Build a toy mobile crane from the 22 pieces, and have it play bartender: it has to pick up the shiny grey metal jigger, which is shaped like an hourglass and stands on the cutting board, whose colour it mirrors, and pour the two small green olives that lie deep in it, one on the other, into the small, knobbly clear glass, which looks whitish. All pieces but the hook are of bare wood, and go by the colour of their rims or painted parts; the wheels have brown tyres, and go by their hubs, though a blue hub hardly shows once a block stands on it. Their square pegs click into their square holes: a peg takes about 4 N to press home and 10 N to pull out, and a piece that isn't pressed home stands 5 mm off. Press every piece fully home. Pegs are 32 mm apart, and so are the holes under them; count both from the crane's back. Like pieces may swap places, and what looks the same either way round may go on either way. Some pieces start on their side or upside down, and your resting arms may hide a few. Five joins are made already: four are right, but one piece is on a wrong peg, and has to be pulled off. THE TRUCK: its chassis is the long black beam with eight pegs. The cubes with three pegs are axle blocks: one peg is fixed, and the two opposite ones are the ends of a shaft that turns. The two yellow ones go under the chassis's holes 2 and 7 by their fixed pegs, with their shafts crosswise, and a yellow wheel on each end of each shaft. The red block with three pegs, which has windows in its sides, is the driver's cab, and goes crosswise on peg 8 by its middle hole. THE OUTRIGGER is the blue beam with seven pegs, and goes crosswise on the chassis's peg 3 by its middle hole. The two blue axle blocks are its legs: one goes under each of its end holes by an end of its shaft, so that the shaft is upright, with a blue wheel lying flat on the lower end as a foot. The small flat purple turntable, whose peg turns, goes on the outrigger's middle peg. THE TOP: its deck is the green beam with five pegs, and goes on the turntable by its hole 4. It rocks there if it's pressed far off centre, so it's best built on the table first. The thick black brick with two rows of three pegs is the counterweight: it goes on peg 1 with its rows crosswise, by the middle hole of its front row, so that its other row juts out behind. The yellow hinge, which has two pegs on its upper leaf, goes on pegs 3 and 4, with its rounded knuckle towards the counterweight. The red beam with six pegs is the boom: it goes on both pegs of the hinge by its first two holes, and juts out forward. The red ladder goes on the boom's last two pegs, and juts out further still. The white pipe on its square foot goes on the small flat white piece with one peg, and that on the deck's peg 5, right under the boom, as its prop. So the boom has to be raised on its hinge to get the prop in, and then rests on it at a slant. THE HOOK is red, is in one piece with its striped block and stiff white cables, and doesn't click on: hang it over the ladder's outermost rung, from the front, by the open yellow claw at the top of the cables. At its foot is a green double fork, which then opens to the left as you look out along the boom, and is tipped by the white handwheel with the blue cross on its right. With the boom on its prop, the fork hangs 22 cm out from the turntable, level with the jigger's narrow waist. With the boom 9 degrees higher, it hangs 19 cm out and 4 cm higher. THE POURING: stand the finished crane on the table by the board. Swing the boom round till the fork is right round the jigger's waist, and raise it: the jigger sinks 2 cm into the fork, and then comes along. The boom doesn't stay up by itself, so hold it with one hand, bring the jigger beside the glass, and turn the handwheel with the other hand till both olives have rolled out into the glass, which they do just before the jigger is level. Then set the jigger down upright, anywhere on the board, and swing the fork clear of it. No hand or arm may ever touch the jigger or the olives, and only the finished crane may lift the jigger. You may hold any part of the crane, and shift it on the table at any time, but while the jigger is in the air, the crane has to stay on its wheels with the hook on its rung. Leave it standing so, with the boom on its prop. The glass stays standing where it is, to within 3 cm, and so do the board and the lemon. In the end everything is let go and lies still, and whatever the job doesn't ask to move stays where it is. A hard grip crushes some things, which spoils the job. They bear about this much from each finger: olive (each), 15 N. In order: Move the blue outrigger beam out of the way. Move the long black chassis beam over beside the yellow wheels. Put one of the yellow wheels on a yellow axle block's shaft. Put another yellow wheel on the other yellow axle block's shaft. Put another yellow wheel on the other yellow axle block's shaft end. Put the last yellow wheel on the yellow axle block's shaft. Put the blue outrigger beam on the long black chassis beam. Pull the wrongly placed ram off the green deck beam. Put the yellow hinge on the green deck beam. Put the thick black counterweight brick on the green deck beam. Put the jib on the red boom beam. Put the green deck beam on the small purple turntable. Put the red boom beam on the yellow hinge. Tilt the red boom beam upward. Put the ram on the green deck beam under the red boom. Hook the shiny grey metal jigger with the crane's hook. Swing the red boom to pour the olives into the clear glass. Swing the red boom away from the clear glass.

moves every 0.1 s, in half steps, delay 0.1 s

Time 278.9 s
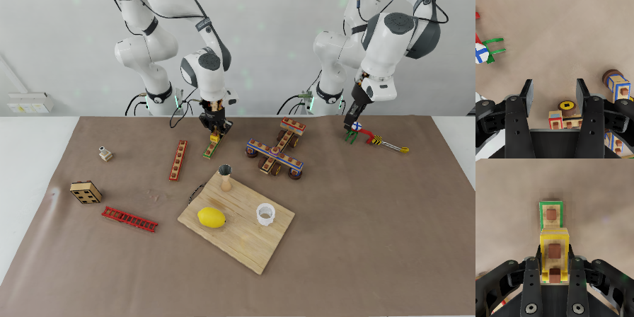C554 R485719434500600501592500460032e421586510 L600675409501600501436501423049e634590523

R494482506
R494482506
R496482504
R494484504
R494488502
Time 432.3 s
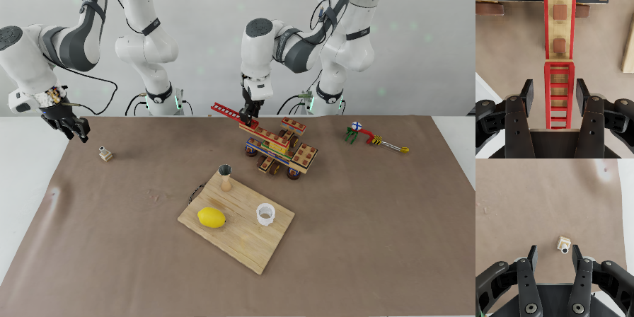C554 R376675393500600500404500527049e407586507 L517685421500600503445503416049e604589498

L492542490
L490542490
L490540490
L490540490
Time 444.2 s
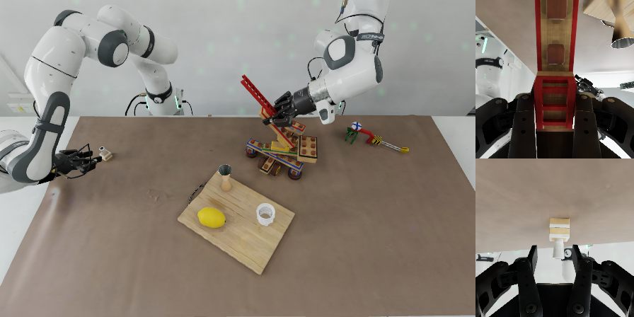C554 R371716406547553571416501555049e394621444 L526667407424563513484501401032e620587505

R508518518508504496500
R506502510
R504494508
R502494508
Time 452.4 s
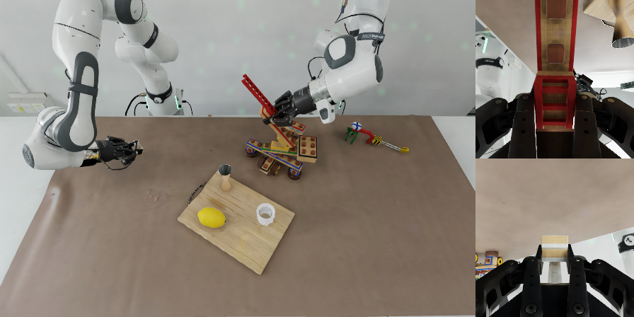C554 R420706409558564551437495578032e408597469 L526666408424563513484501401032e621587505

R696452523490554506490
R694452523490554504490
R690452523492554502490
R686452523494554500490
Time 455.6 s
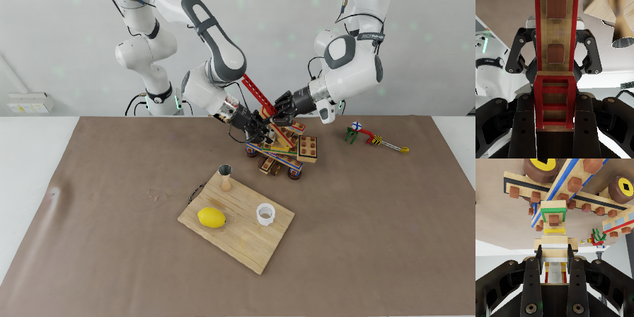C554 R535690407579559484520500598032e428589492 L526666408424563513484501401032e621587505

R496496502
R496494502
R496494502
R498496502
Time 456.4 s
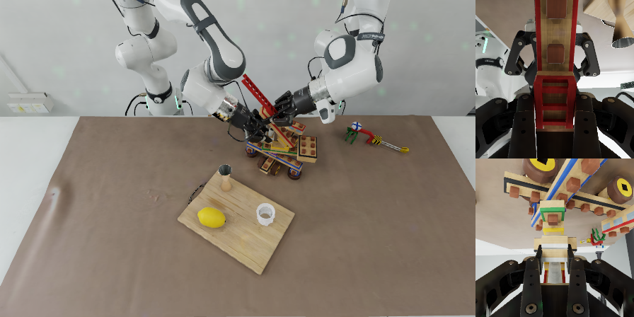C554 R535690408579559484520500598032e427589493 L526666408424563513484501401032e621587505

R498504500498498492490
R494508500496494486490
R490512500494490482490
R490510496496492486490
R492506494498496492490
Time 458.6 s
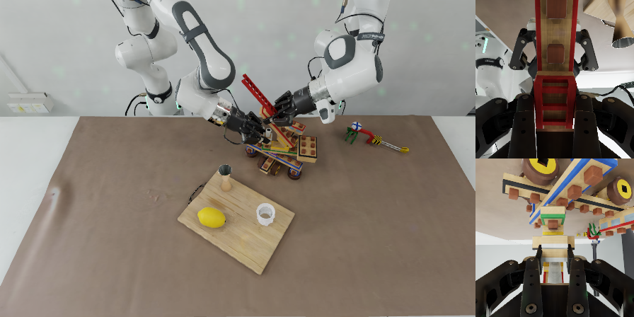C554 R533691408584552486516501599032e427589492 L526666408424563513484501401032e621587505

R502500496
hold
hold
hold
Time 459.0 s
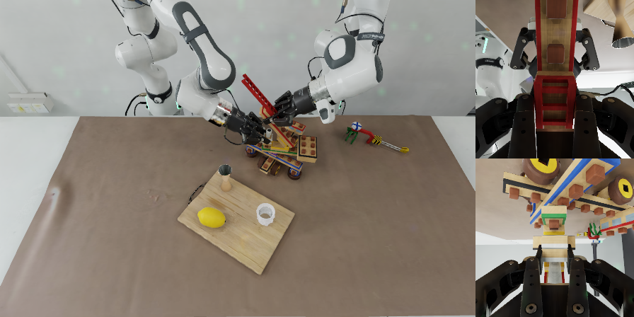C554 R533691408584552486516501599032e427589492 L526666408424563513484501401032e621587505

hold
R498502500
R498506500
R498508500
R498508500
R498508500
R498508500
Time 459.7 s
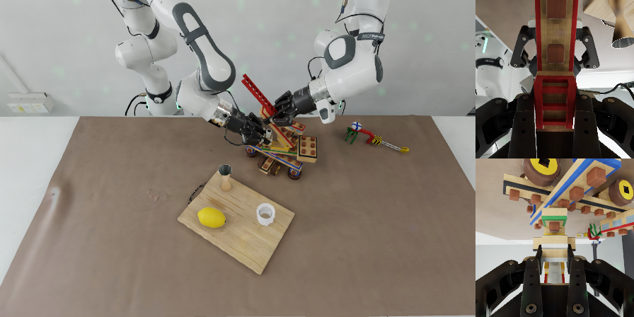C554 R533692408584552486516501599032e427589491 L526666408424563513484501401032e621587505

R500506500
R500504500
R500504500
hold
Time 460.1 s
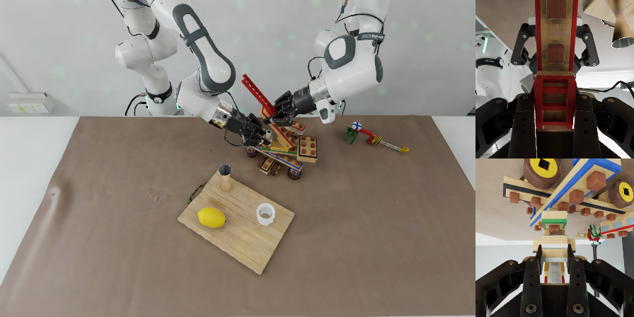C554 R533693408584552486516501599032e428590491 L526666408424563513484501401032e621587505

hold
hold
hold
R500502500
hold
hold
hold
R500502500
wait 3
R500502500
hold
hold
R500502500
hold
R500504500
R500504500
R500506500
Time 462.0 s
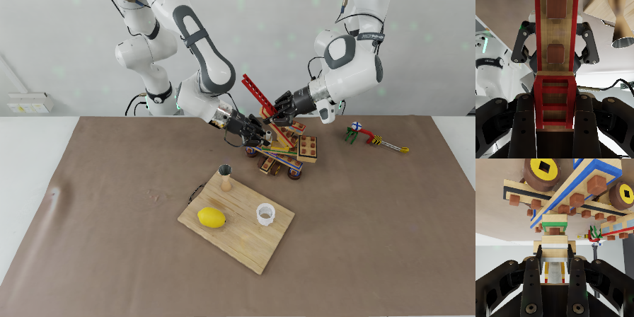C554 R533694407584552485516501599032e428590490 L526666408424563513484501401032e621587505

R500508502
R498506502
R498506502
R498504502
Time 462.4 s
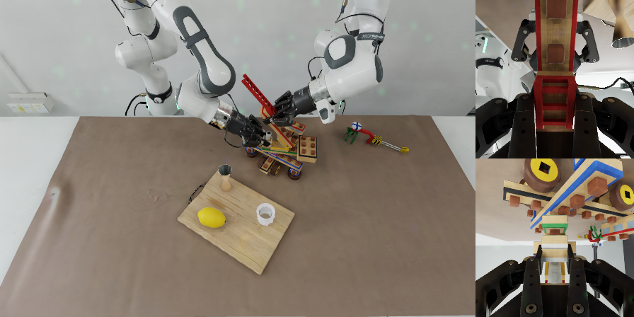C554 R533694407584552485516501599032e428590490 L526666408424563513484501401032e621587505

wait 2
R496512504
R494522506502500504490
R490532508
R488538508504500506490
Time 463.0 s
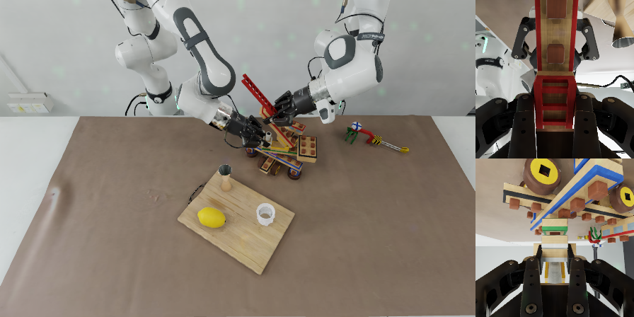C554 R533695407584552485516501599032e428590489 L526666408424563513484501401032e621587505

R486548510504500508490
R484556512504498508490
R484552512504498508490
R484550512504498508490
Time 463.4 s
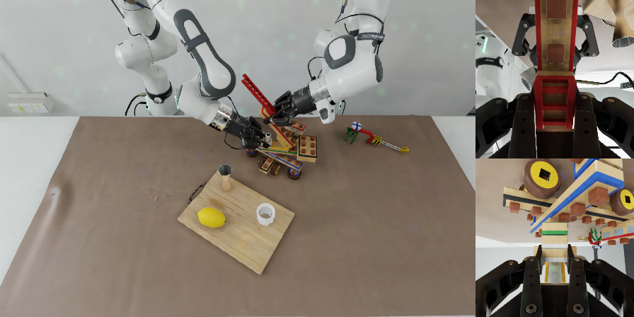C554 R533696407584552485517501599032e429590489 L526666408423563513484501401032e621587505

R484550512504498508490
R484550512504498508490
R488536510502498506490
R492522506502498504490
R496512504500498502490
R500504502
R500504502
R500504502
R500504502
R500504502
R500504502
R500504502
R500504502
R500504502
R500504502500500500518
R500504502500500500518
R500504502500500500518
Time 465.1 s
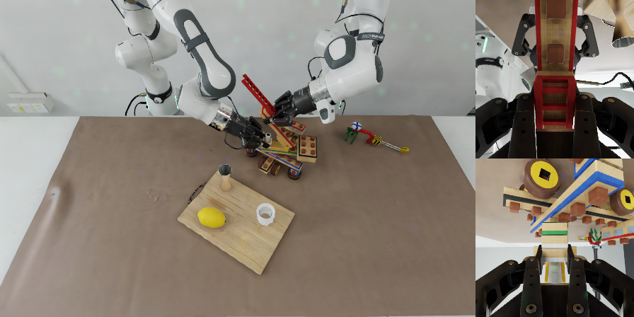C554 R533696407584552485517501599037e429590489 L526666408423563513484501401032e621587505

R498504502500500500513
hold
hold
hold
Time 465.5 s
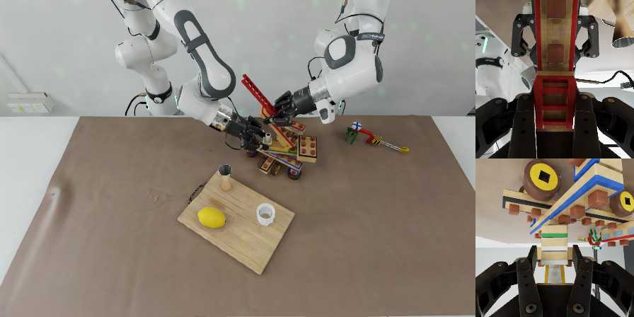C554 R533697407584552485517501599050e429590489 L526666408423563513484501401032e621587505

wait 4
R488490504
R474480506
R446468510498498500500
R418454515496496500500
R376446527488488504500
R346442537480482508500
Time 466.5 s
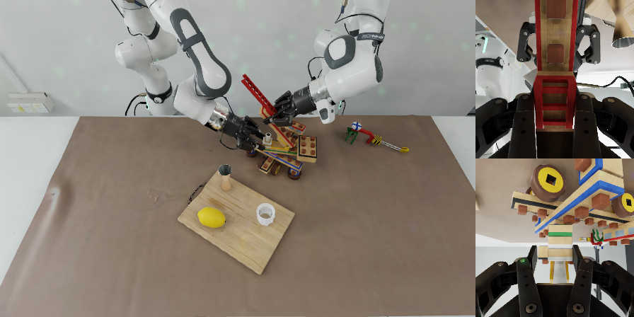C554 R526695406584552484516504599050e425589493 L526666408424563513484500401032e621587505

R322444533474474524500
R312448531468468540500
R314450521468462554500
R324452513472460560500
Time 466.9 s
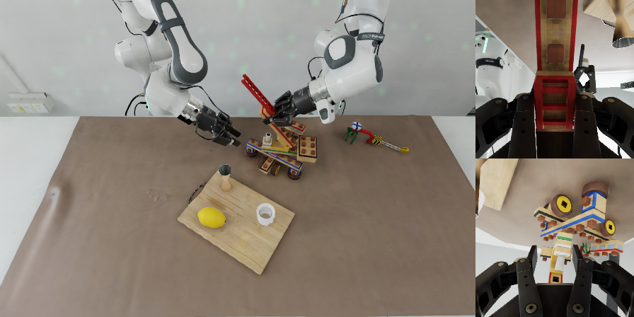C554 R500689406575564486498523597050e417586506 L526666408424563513484500401032e621587505

R330456507476458564500
R332464499479456568500
R332468493483454568500
R334466485485452568500
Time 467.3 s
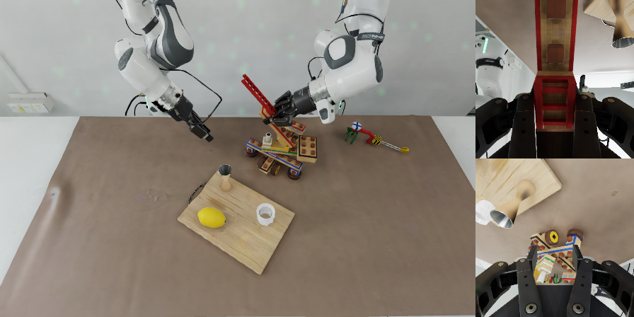C554 R475683404553585491465531588050e414586516 L526666408424563513484500401032e621587505

R340466483492454566500
R346468483494452562500
R360472485498456556500
R372476483502460552500
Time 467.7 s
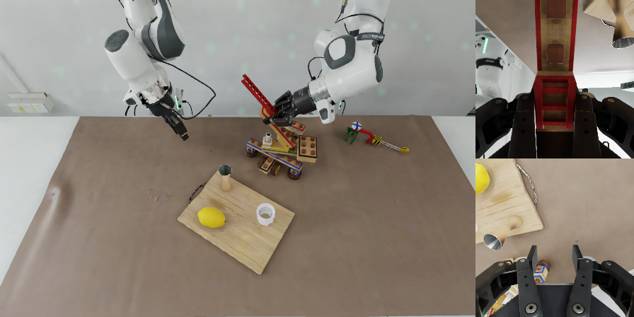C554 R454678401526596495436521574050e414587518 L526666408424563513484500401032e621587505

R390482485504468544500
R402486483506472540500
R420492485506480532500
R432494485506484526500
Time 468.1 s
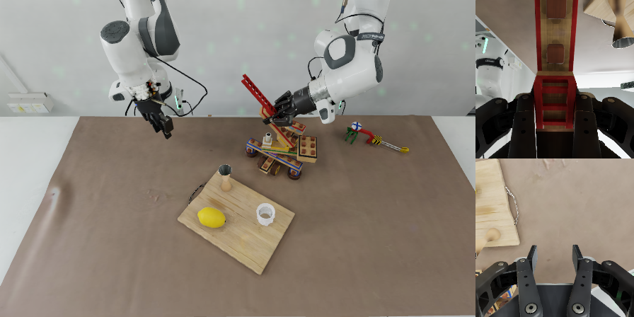C554 R442675399509600497422509562050e415586516 L526666408424563513484500401032e621587505

R450498490506492520500
R460500494506496516500
R466500496504500512500
R470500498504502512500
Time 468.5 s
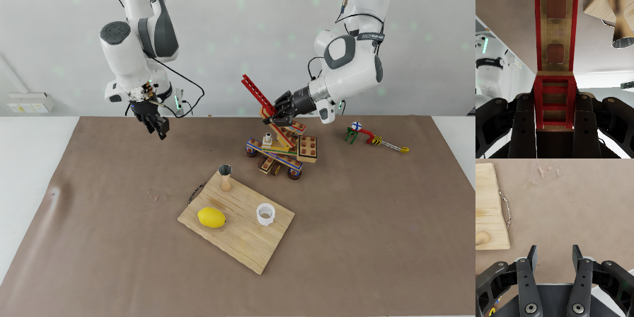C554 R439675398505600499419505558050e415586515 L526666408424563513484500401032e621587505

R470498498504502510500
R470498498504502510500
R474498498502502508500
R484500496502504506500
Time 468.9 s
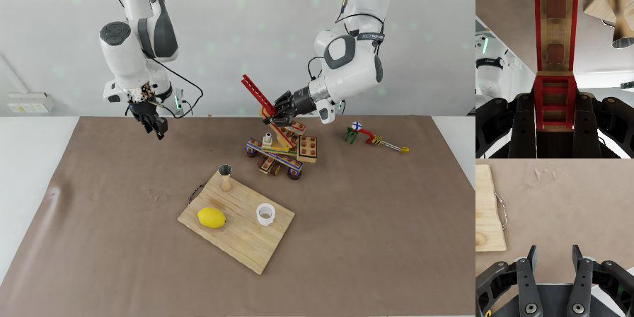C554 R436675398502600500419502558050e415586514 L526666408424563513484500401032e621587505

R492502498
hold
hold
hold
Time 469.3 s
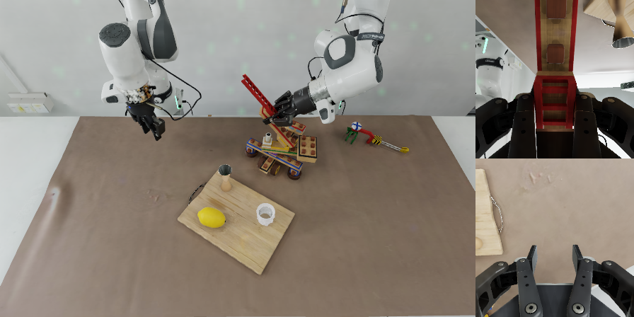C554 R435675398501600501419500559050e415586513 L526666408424563513484500401032e621587505

hold
hold
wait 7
L496502498500500496490
L492504498502500492490
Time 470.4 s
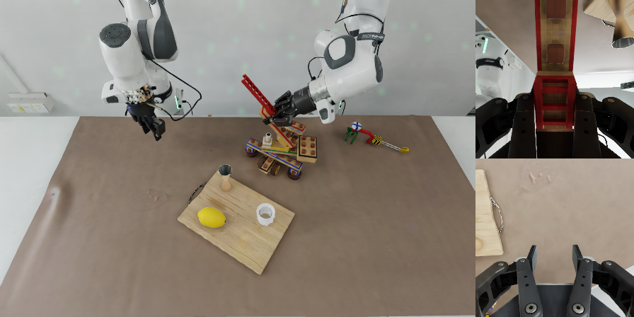C554 R436675398501600501420500559050e415586513 L526666408424563513484500401032e620587505

L486508500502500488490
L478512500500500484490
L476514500498500482490
L474516500496500482490
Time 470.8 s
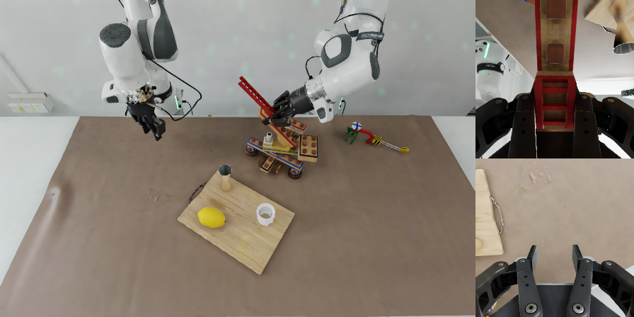C554 R436675398501600501420500559050e415586513 L525668408429569513484502401032e619587505

L476516500496500482490
L478516500496500482490
L480516500496500482490
L480518500496500482490
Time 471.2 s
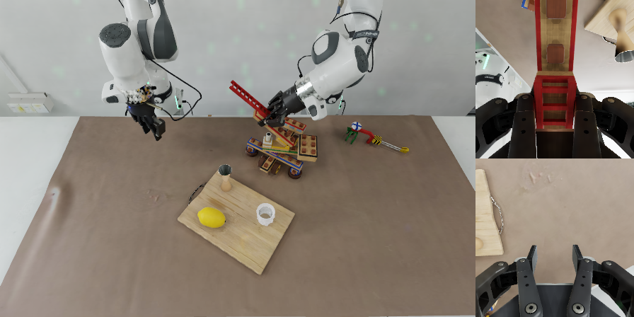C554 R436675398501600501420500559050e415586513 L522671409436576512484502401032e617587504

L480518500496500482490
L480518500498500482490
L480520498498500482490
L482520498498500482490
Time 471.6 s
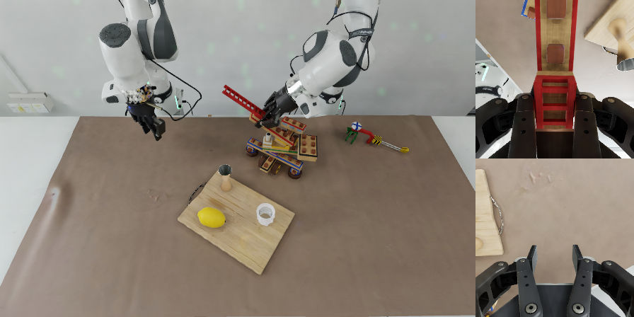C554 R435675398501600501420500559050e415586513 L520673409443582511484502401032e615587503

L482520498498500482490
L482520500496500482490
L486514500498500488490
L486514500498500488490
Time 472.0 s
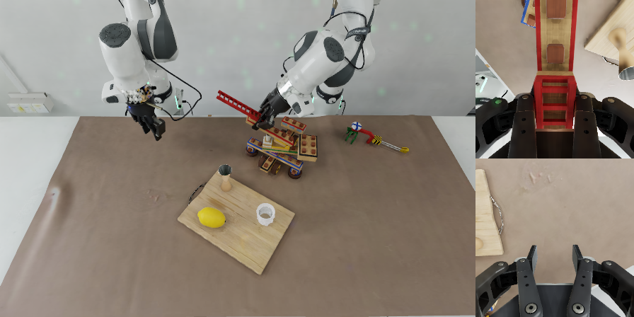C554 R435675398501600501420500559050e415586513 L518676409451587509485502401032e613588501

L486514500498500488490
L488514500498500490490
L488512500498500490490
L490510500500500492490
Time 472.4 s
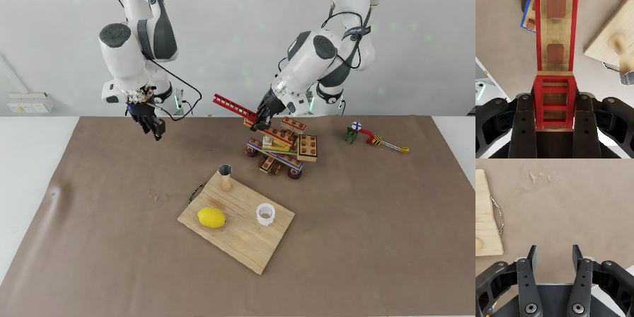C554 R435675398501600501420500559050e415586513 L517678409455589508485502401032e611588501

L490508502500500494490
L490508502500500494490
L492506502
L492504502
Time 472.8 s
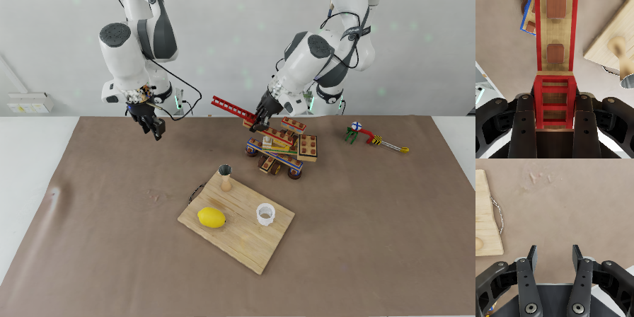C554 R435675398501600500420500559050e415586513 L516679409458590508485502401032e611588500

L492504502
L494502502
L494502502
L494502502
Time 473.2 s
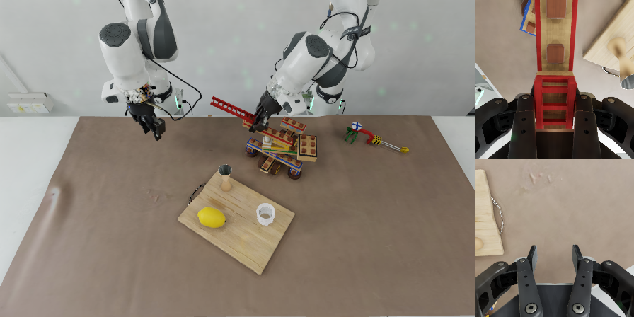C554 R435675398501600500420500559050e415586513 L516679409459591508485502401032e610588500

L496502502
L498502504
L498500504
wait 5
L502500502500500500518
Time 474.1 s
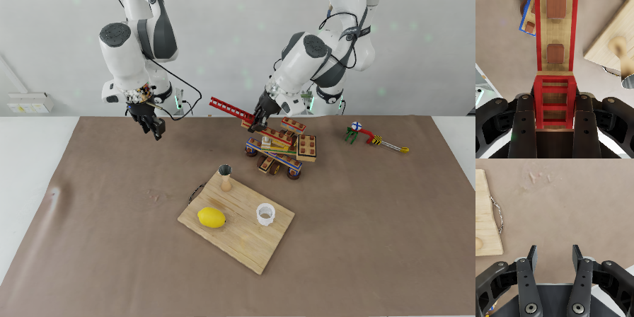C554 R435675398501600500420500559050e415586513 L515679409459591508485502401032e610588499

L502500502500500500518
L502500502500500500518
L502500500500500500511
L504500498
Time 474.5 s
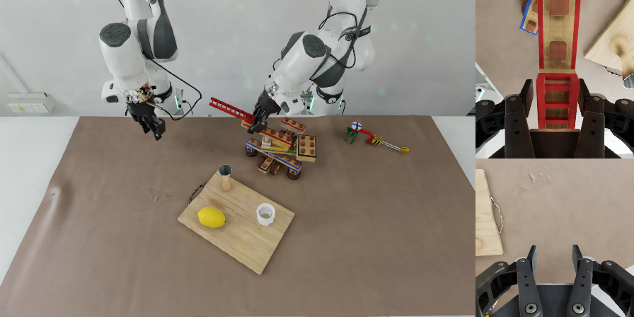C554 R435675398501600500420500559050e415586513 L515679410459591508485502401050e610588499

L506500496
L506500498
L504500498
hold
hold
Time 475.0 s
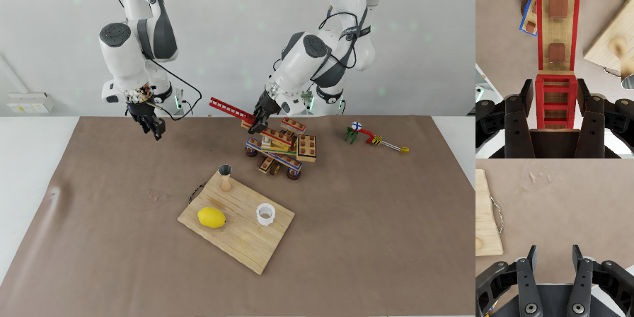C554 R435675398501600500420500559050e415586513 L515679409459591508486502401050e610588500

hold
L508486500
L514472498
L534446498498506500500
L552422500496512500500
L584418507484534502500
L610422515474556504500
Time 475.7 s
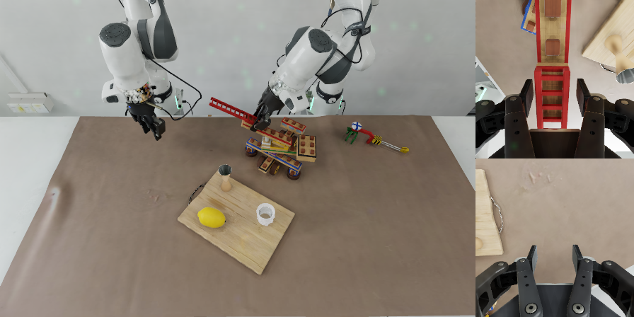C554 R435675398501600500420500559050e415586513 L520671408459591508481500402050e613588502

L628446523468572506500
L634468531466578506500
L636490537464582506500
L632500541464582506500
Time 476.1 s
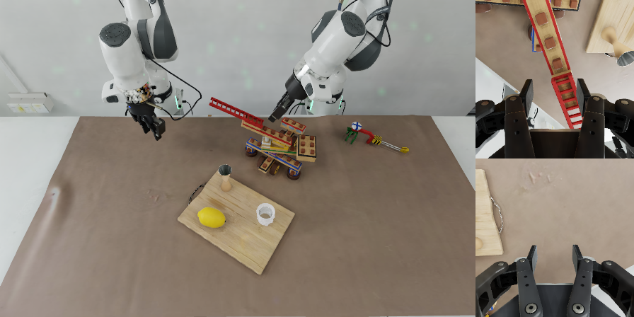C554 R435675398501600500420500559050e415586513 L538663408460591509446484417050e621587509

L630504543464584506500
L628504543464584508500
L628504543464584508500
L626504545464584510500e569522567
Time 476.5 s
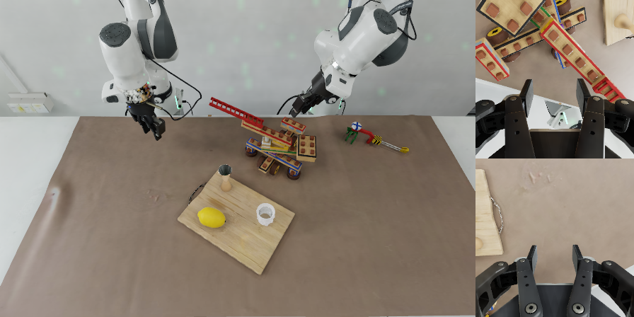C554 R435675398501600500420500559050e415586513 L557663411461592510418470451050e630589516

L622502545464586510500e568524565
L622502543464586510500
L622502541464586510500
L620502541464586510500
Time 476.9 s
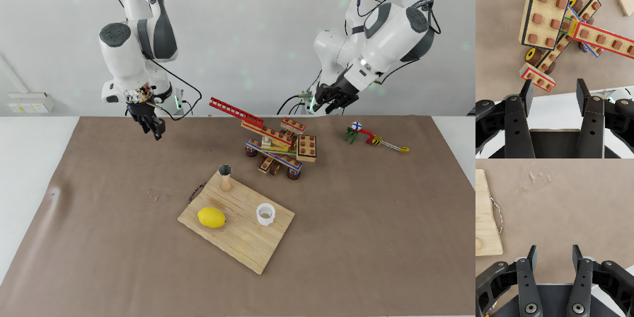C554 R435675398501600500420500559050e415586513 L577663414462592510407462496050e637591522

L618502541464586512500
L614502541464586512500
L610502541466586514500
L606500539466588514500
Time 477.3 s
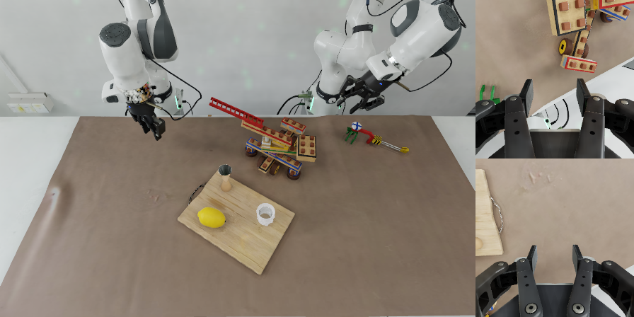C554 R435675398501600500420500559050e415586513 L597664418464592511417462541050e645595528

L604500537466588516500
L602498535464588516500e578552535
L602496531464588516500e578554531
L604492527464588516500
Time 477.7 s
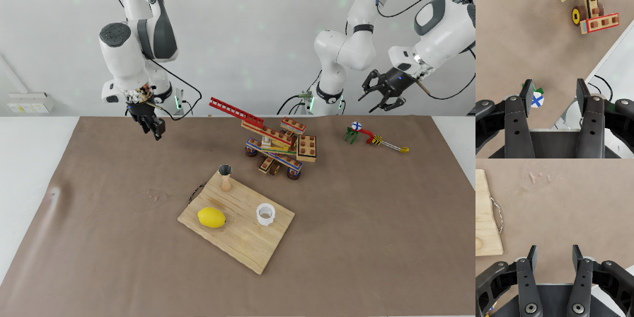C554 R435675398501600500420500559050e415586513 L616665422463592512445468577050e654600532

L606498525466588516500
L606506523466588516500
L600542519466586516500
L596574517466584518500
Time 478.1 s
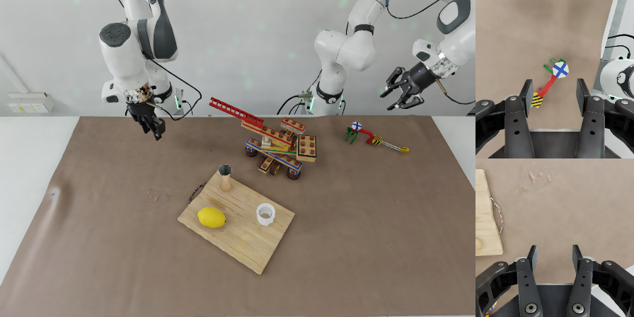C554 R435675398501600500420500559050e415586513 L636667426465593513485480597050e662606535

L572614515472572518500
L548642514476560516500
L520654508480546516500e566572512
L502656502482538514500e556564508
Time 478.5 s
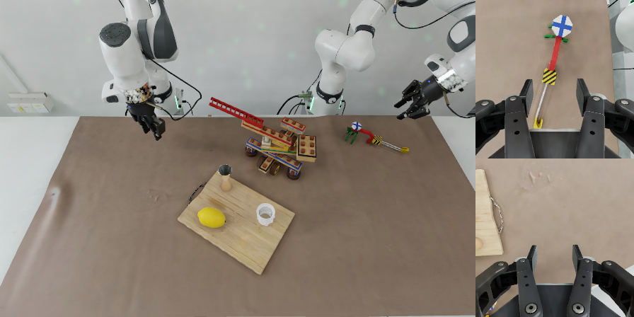C554 R435675398501600500420500559050e415586513 L650686429465592516516489598050e670613536

L494640500484530512500
L492624496484526510500
L484600494486520508500
L478584492488516508500
